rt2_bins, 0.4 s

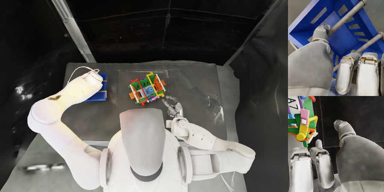R 374 -141 153, 65 76 -7, -52 51 68, 49, tips -53 -65 200, -51 -126 201, -25 -77 96, -5 -80 91, 13 -87 82. L 483 340 144, -22 48 -85, 97 11 -19, 75, tips -55 55 198, -57 144 198, -25 77 98, -4 79 93, 14 85 83. Camera 47 2 1210, 32 -1 -95, -3 -100 0

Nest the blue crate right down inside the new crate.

0 128 128 128 128 128 128 124 128 128 128 128 128 128 128 128 128 128 128 128 128 128 128 129 104 161 129 128 106 166 128 128 128 128 128 128 128 128 128 128 128 128 128 128 128
